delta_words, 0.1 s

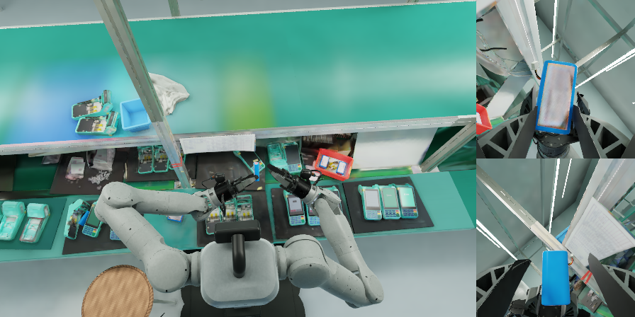R 105 984 494, -84 -34 42, 6 72 69, 67. L 47 1004 473, 89 -28 37, -1 -81 -59, 37. Camera 1327, -2 88 48, 100 2 0

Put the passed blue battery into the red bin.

R left 23 up 17 near 3 tipaway 1 ccw 1 tipleft 2 open 1 L right 27 up 17 near 4 tipnear 1 cw 1 tipright 1 close 15
